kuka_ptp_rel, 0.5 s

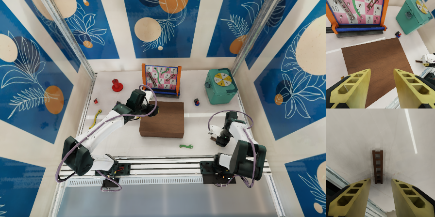R joints -16 72 32 -49 0 -76, 160 -352 28, 1 -1 -100, 86 -50 1, 40. L joints -35 78 62 -31 8 -19, 299 64 201, 47 -50 -72, -40 -85 33, 45. Camera -146 7 973, 50 0 -87, -2 -100 -1

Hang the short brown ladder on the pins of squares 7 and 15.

R: PTP_REL {A1 -0.82, A2 1.12, A3 -1.64, A4 0.51, A5 -0.29, A6 -0.89}
L: GRIP(45.0)
